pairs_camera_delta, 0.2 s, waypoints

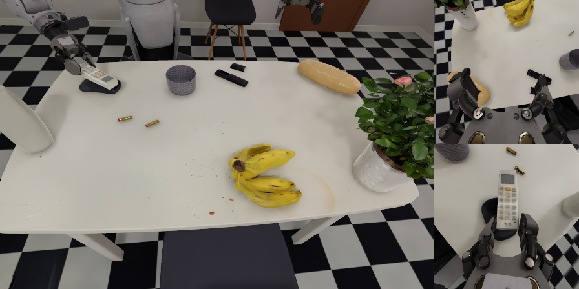R -437 -252 737, 59 77 23, -49 57 -66, 50. L 254 -394 704, -12 99 -2, -99 -12 1, 121. Camera 541, 6 -60 -80

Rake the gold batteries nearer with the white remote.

R: position x=-13 y=+9 z=+27 rotation rx=+4.5 ry=+4.1 rz=+1.3 grip=-42
